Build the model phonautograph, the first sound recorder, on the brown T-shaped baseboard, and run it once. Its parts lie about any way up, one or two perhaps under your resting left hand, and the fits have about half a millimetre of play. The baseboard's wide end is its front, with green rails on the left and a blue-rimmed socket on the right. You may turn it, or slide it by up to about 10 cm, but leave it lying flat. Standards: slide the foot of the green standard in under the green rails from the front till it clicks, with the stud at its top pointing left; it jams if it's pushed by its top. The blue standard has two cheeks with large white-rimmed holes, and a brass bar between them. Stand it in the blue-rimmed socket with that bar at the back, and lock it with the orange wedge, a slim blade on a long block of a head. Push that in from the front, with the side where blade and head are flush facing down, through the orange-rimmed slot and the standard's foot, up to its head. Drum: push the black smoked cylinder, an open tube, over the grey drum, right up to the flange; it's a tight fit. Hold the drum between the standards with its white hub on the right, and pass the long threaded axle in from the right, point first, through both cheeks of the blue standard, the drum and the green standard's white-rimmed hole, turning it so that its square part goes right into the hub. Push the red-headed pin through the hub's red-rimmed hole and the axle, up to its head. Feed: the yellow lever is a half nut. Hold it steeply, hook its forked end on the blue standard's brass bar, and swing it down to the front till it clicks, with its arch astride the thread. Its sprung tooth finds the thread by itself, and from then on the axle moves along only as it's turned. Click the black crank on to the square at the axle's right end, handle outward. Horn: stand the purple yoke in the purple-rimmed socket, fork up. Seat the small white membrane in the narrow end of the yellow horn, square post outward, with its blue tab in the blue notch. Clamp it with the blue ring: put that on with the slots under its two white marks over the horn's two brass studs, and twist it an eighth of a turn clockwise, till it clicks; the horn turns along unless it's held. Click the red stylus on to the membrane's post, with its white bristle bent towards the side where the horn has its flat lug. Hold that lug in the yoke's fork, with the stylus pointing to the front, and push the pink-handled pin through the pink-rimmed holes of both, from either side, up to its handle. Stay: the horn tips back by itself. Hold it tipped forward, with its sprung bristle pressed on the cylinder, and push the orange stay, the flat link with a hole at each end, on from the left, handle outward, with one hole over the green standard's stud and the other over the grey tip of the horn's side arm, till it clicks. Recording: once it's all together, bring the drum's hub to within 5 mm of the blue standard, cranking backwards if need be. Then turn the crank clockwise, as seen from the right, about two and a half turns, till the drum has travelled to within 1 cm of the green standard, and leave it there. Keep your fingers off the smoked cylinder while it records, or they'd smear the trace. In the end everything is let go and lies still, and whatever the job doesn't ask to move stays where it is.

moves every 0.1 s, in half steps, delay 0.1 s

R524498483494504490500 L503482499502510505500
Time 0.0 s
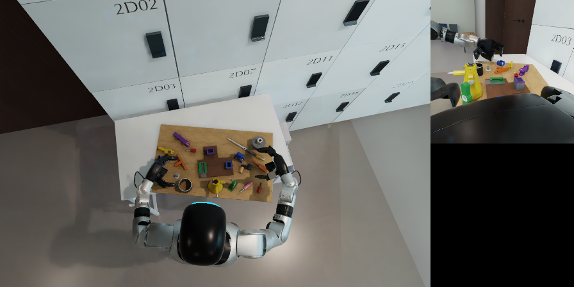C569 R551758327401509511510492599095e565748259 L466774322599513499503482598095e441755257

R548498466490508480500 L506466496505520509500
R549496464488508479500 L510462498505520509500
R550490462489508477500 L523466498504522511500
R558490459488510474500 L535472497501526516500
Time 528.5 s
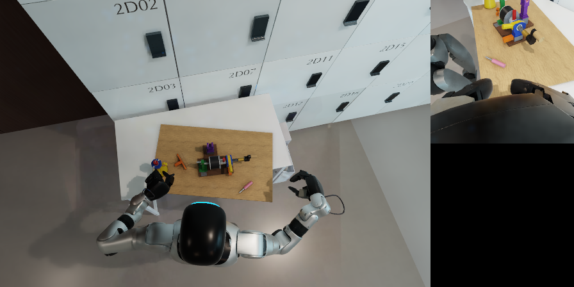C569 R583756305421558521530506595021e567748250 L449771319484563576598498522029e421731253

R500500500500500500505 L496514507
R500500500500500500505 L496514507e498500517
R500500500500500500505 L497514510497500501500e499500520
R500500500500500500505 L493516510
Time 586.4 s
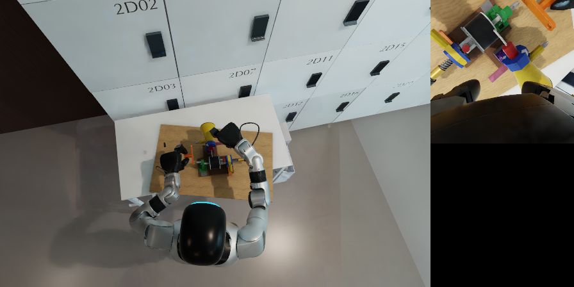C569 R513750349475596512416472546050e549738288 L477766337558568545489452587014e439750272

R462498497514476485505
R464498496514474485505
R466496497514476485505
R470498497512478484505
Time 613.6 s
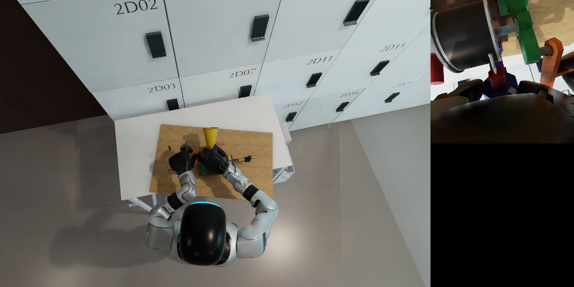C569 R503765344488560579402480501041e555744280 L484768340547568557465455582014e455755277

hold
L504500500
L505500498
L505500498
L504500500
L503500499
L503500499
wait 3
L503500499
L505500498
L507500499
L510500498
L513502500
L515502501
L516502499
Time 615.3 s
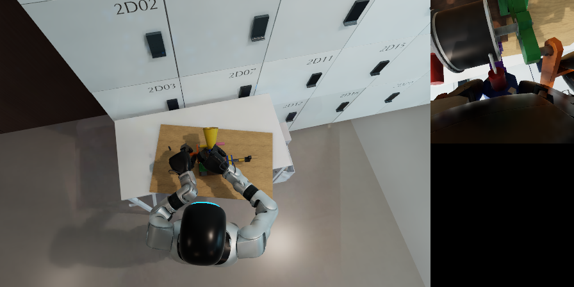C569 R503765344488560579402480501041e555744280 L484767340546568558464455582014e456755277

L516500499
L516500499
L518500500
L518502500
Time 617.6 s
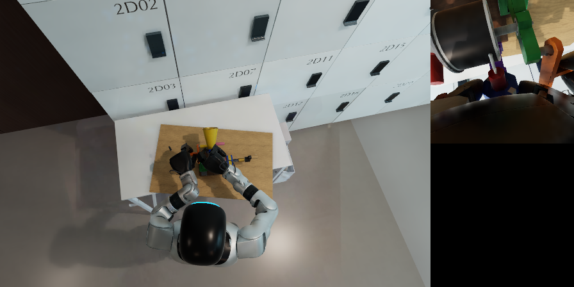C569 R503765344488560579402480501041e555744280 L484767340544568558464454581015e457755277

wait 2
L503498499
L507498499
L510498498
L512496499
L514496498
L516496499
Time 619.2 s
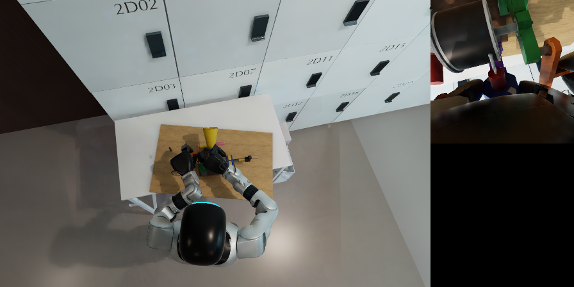C569 R503765344488560579402479501041e555744280 L484767340540569560461453579015e460756277

L524496501501508494490
L522496500500508496490
L524496501500508496490
L524496501500508496490
L524496501500508496490
L500500500500500500490
hold
L500498500
hold
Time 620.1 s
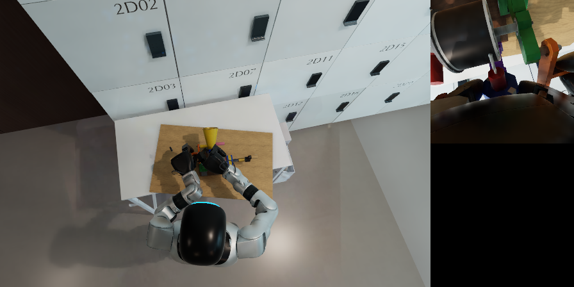C569 R503765344488560579402480501041e555744280 L485767340540569560462453580015e460756277

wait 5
L503498499500496500490
L507498499
L509500500499494502490
L513500502501494503490
L513498502501494503490
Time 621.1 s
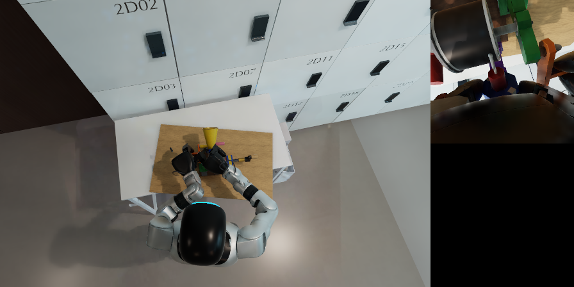C569 R503765344488560579402480501041e555744280 L485767340539570561460454579015e462756278

L511498501
L511498501500496500490
L511498501500496500490e526504493
L513498502500496500490e527504491
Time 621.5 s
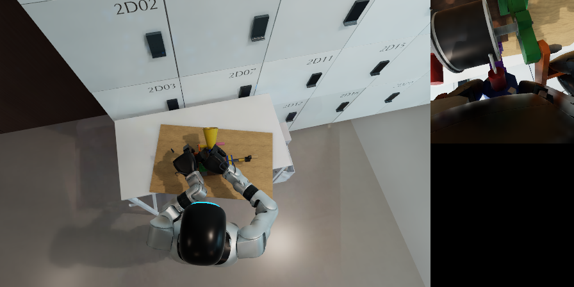C569 R503765344488561579402480501041e555744280 L486767339535570562457453577015e465756278

L514498503
L514498503
L514500503
L514500503
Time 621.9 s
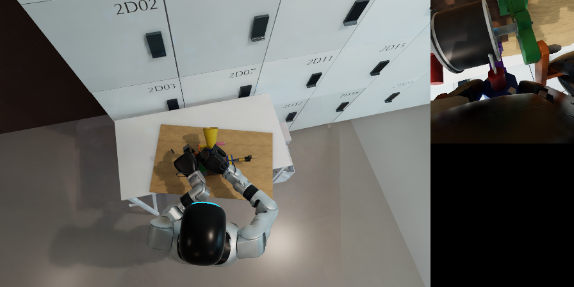C569 R503765344489561579402480501041e555744280 L486767339532570563454453575015e468756277

L516500503
L517498502
L517500502
L517500502501506498490
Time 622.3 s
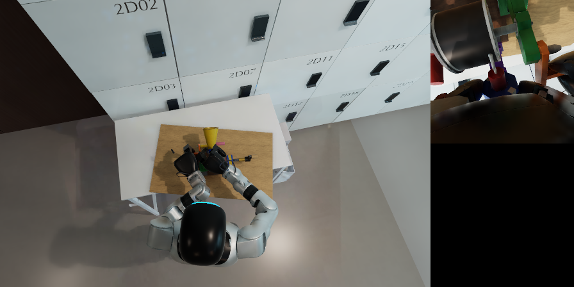C569 R503765344489561579402480502041e555744280 L486767339532570564454452575015e468756277

L517500502501506498490
L517500502501506498490
L500500500500500500490
hold
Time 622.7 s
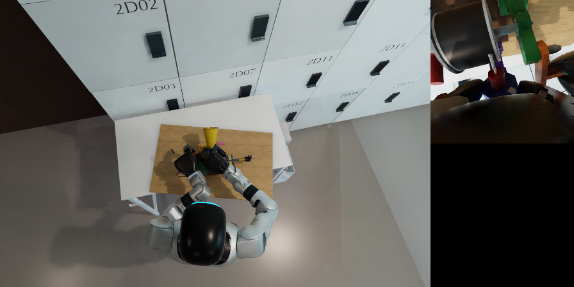C569 R503765344489561579402480502041e555744280 L486767340531570564454452575015e468756277

L501498498
hold
hold
hold
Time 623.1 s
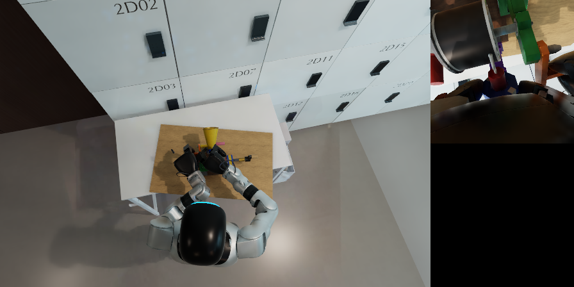C569 R503765344489561579402480502041e555744280 L486767339532570564454453575015e468756277

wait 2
L496498500502498501490
L490498502501496503490
L486498502503494504490
L481498502503492504490
L481498502503494504490
L484498501503494504490
L484498501503494504490
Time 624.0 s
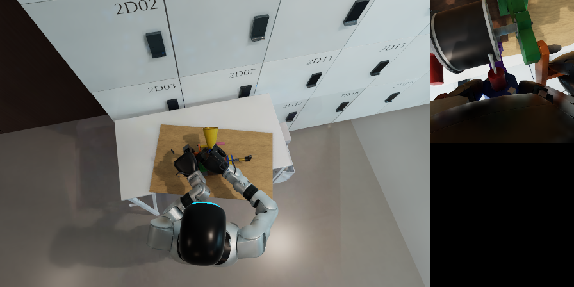C569 R503765344488560579402480501041e555744280 L486767339532570564454453575015e468756276

L484498501502494505490
L484498501502494505490
L484498501502494505490
L486498502503494504490
L489498504
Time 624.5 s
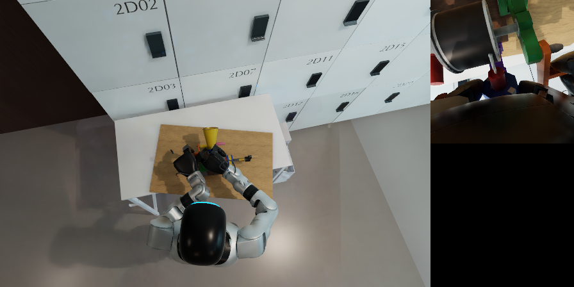C569 R503765344488560579402480501041e555744280 L485767339531570564454452575015e468756276

L490498502
L492498503
L495498502
L496498503
L496498503
hold
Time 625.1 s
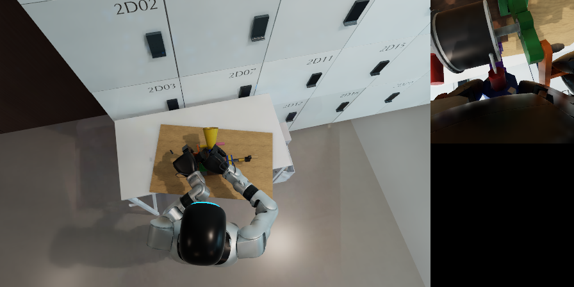C569 R503765344488560579402480501041e555744280 L485767339530570565453452574015e468757276

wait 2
L501502498
L504504497497502501490
L504504497
L504504497
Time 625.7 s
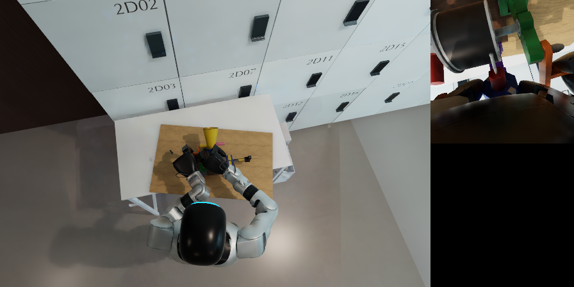C569 R503765344488560579402480501041e555744280 L485767339529570565453451574015e468757276

L504504497
L504504497
L505504498
L505504498
L504504497
L505504498
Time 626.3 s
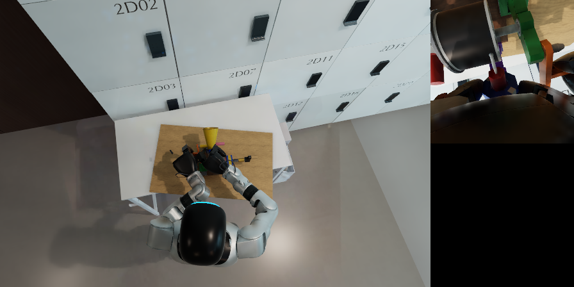C569 R503765344488560579402480501041e555744280 L484767339529570565454451574015e468757276

L505504498
L503504499
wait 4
L502500501
L502498501501500498490
hold
hold
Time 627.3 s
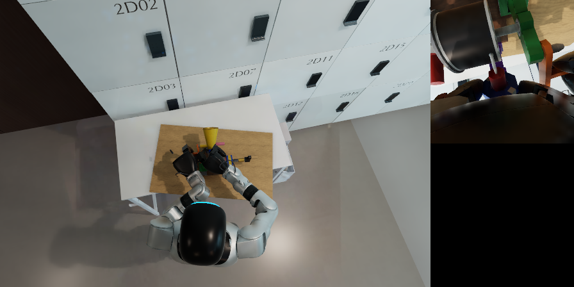C569 R503765344488560579402480501041e555744280 L485767339530570564454452574015e468756276

hold
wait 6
R501500498500498500517
R500500500500498500517
R498498499499498502515
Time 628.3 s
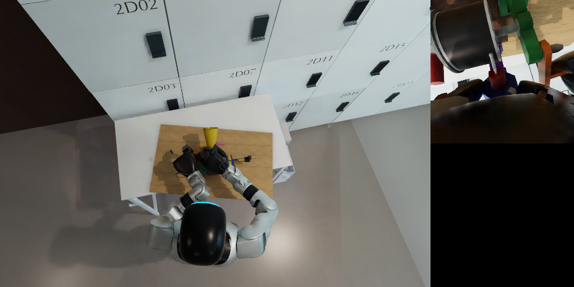C569 R503765343488560579402479501042e555744280 L485767339530570565454452574015e468756276

R502500501497500501510
R504500502498502499508
R504500502500502500506
R504500502500502500506
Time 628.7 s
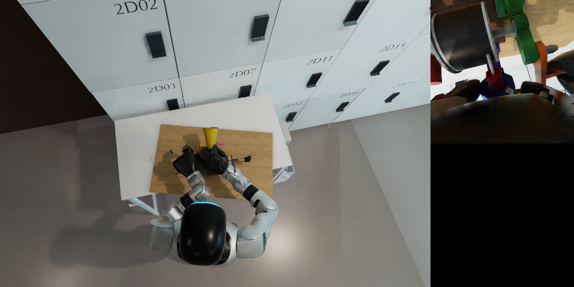C569 R502765343486561578402479499048e555744280 L485767339530570565454452574015e468756276

R504500502500502500505
R504500502500502500505
R504500502500502500505
R504500502500502500505
R504500502500502500505
R502500501500500500505
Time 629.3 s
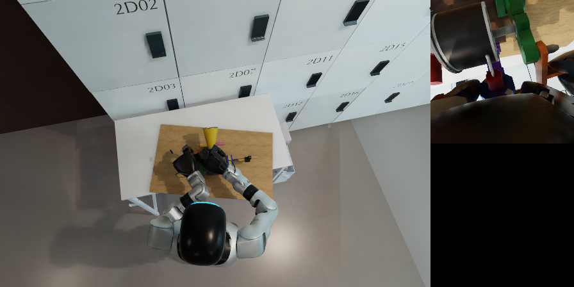C569 R503765343487561578402479500048e555744280 L485767339530570565454451574015e468756276

R502502501500500500505
R500502500500500500505
R502502501500500500505
R500500500500500500505
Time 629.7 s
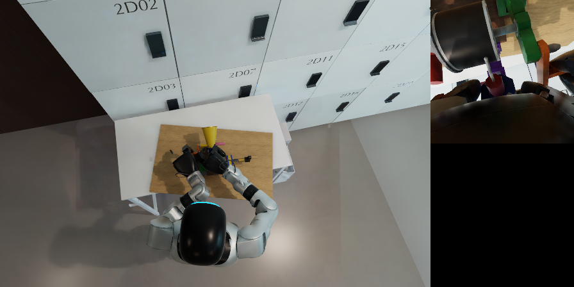C569 R503765343487561579402479500048e555744280 L485767339530570565453451574015e468756276

R500500500500500500505
R500500500500500500505
R500500500500500500505 L503500499499502502490
R500500500500500500505 L503500499499506502490
R500500500500500500505 L504500500500508504490
R500500500500500500505 L509498500500508504490
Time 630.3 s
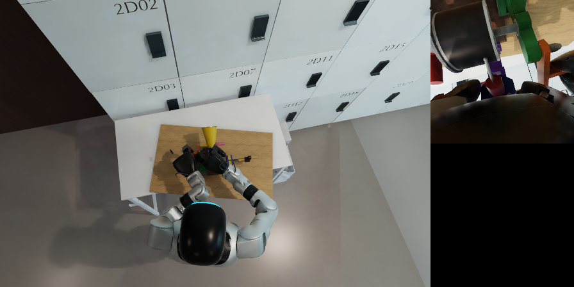C569 R503765343487561579402479500048e555744280 L485767339530570564455451575015e467756276

R500500500500500500505 L509500500499506502490
R500500500500500500505 L504500500
R500500500500500500505
R500500500500500500505
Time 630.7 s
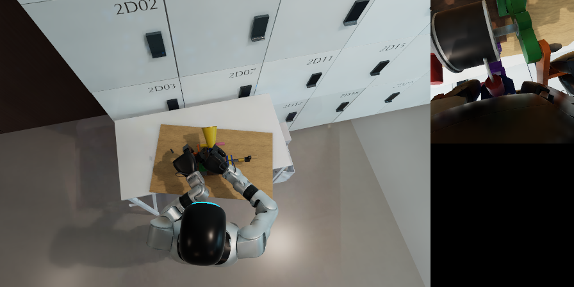C569 R503765343487561578402479500048e555744280 L485767339530571564457450575015e466756277

R500500500500500500505 L504500500
R500500500500500500505
R500500500500500500505
R500500500500500500505
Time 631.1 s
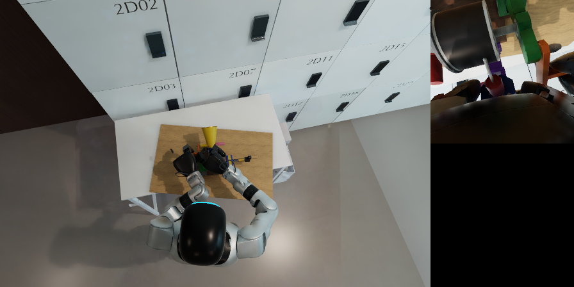C569 R503765343487561578402479500048e555744280 L485767339531571564457451576015e466756277

R502488483500500500505
R503474466500500500505
R506462465503500499505
R507458477503500499505
R519462494502504496505
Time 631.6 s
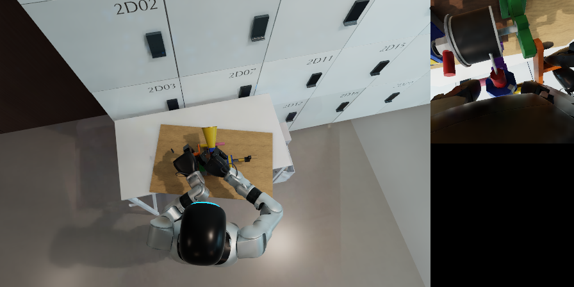C569 R505761339488561578402479502048e559743278 L485767339531571563458451576015e466756277

R526464502500504496505
R535464510497510496505
R540464513496512500505
R555468520488520503505
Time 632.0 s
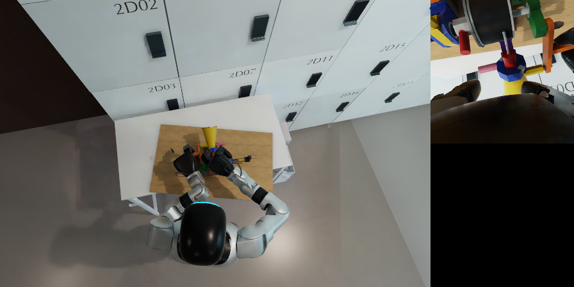C569 R510756340493562578402482506049e564739277 L485767339531571563458451576015e466756277

R565470523484524506505
R570476525479530512500
R573486524475532515500
R569494523472532520496
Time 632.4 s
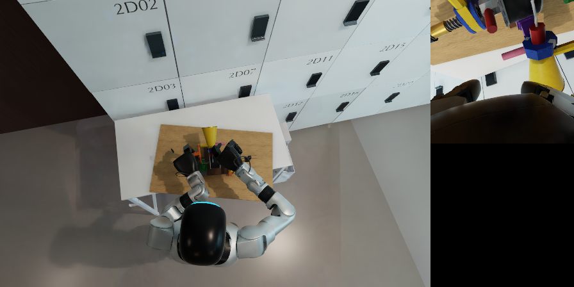C569 R521752343502570572405480522049e568735276 L485767339531571563458451576015e466756277

R569500523472532520500
R568506520473532523493
R565510516473530523494
R565512514474530525488
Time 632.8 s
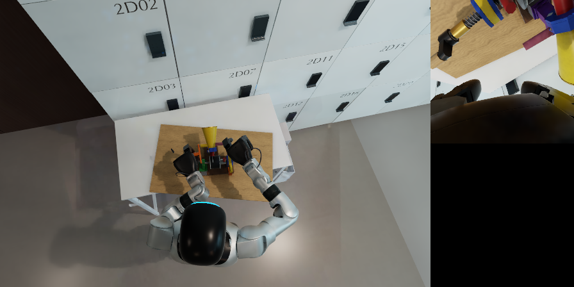C569 R532753347504581558413474543047e569733275 L485767339531571563458451576015e466756277

R564514511474530525489
R561518508474530525486
R557518506476530526490
R554520504477530529487
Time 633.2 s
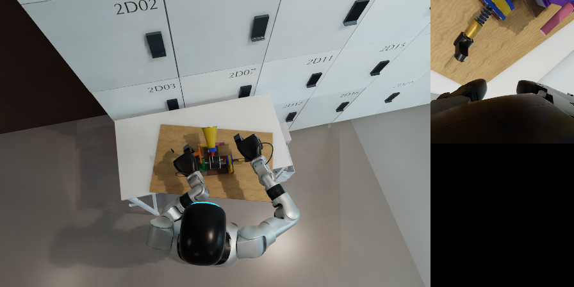C569 R541756348500590544427470561034e570733274 L485767339531571563458451576015e466756277

R553520501477528529490
R549522500476528531487
R546522498476526531490
R542524496478528531488
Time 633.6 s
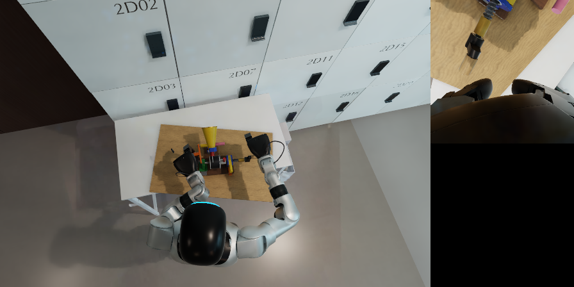C569 R549760348490594532443469576021e570733273 L485767339531571563458451576015e466756277

R537524493478526531491
R533526492479526534491
R535524493479526534495
R529526490479524534493
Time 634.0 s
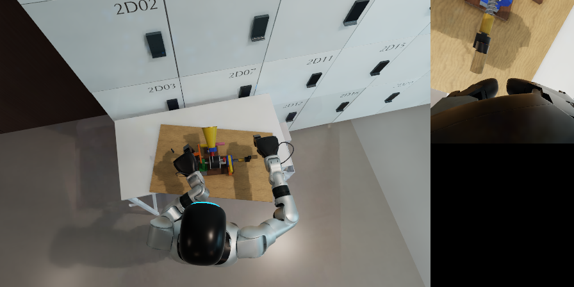C569 R555765347476595522462471588007e570735273 L486767339531571563458451576015e466756277

R526526488481524535500
R524528487481524535500
R522528486481524535500
R519526485481524535500
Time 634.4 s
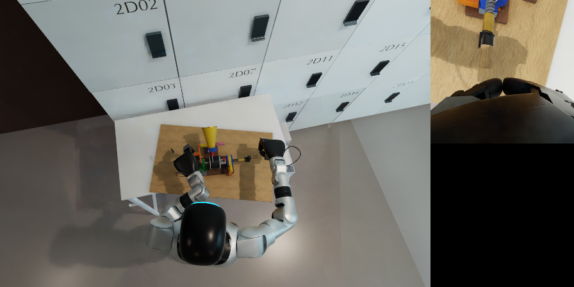C569 R559770345460590515482476595000e569737272 L486767339531571563458451576015e466756277

R517528484481522535500
R512528484482522536500
R511530483482522536500
R504528482482522536500
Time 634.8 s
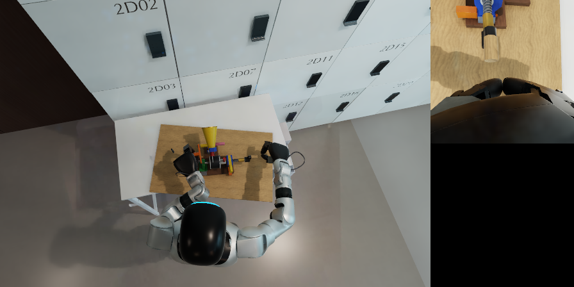C569 R562775342443581512499485599000e568739272 L486767339531571563458451576015e466756277

R504526482482522536500
R500528482484522537500
R495528482484522537500
R487526485487522536500
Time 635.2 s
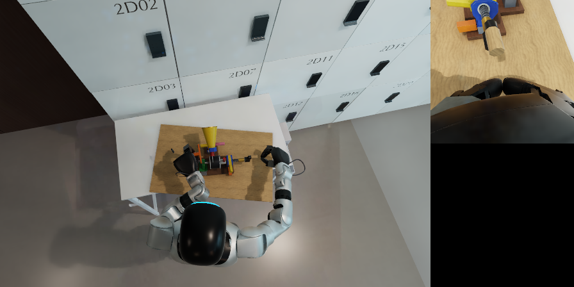C569 R561781339428568513515496599000e566741271 L486767339531571563458451576015e466756277

R479524488489520537500
R474514494495516529500
R471506499499512520500
R481500502503508508500
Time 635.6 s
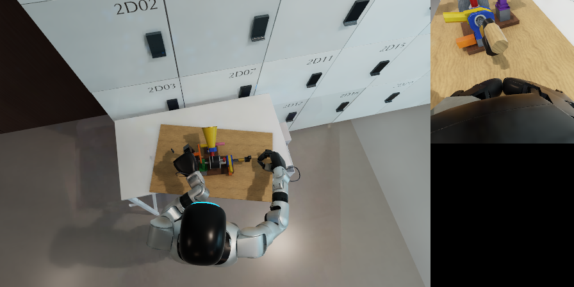C569 R557784337418553519526506596000e564744270 L486767339531571563458451576015e466756277

R482492505505504503500
R484490506507502499500
R481490506507500499500
R487494505
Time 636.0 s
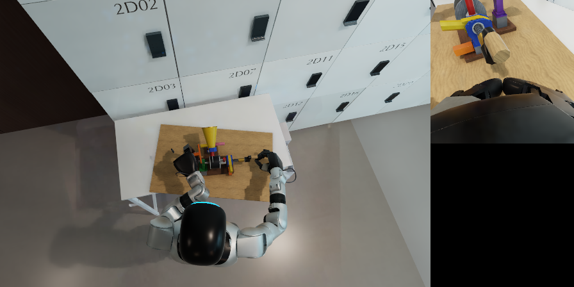C569 R554784338417551523529504595000e564746269 L486767339531571563458451576015e466756277

R486490506508500497500
R482486509511500496500
R486488506509500495500
R492494503506500496500
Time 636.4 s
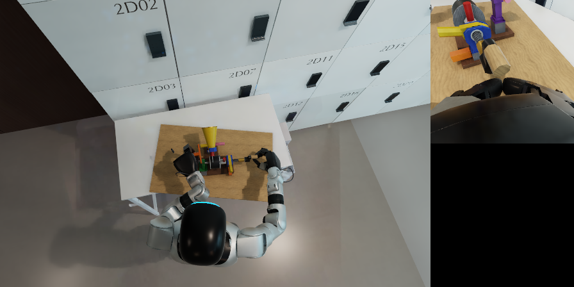C569 R552782339417550527530499595000e563747268 L486767339531571563458451576015e466756277

hold
hold
hold
hold
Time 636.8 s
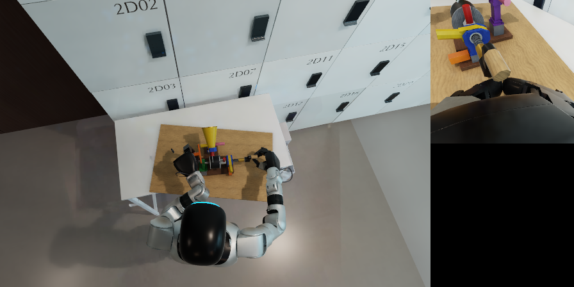C569 R552781339418549528531498595000e563747268 L486767339531571563458451576015e466756277

hold
hold
hold
hold
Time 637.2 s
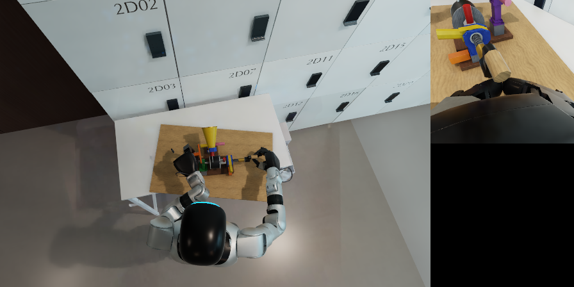C569 R551781339418550528531497595000e563747267 L486767339531571563458451576015e466756277

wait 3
R498500499
R496500500497500501500
R491500500
R491502500
R488498501
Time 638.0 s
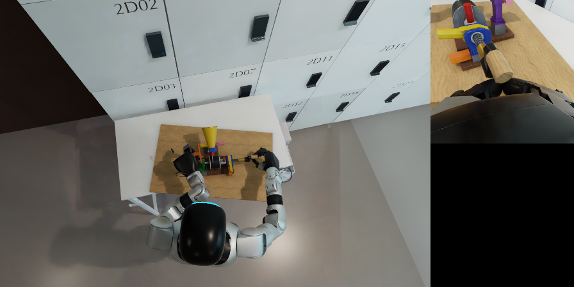C569 R551781339418551527530498595000e563747267 L486767339531571563458451576015e466756277

R488500501
R488500501
R489500499
R489502499499498502500
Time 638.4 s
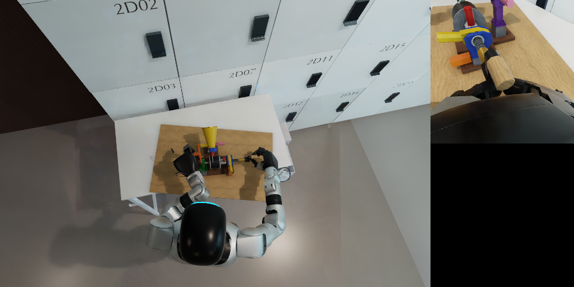C569 R549781339418550527530498595000e563747267 L486767339531571563458451576015e466756277

R489502499
R489502499
R487500500
R483500498
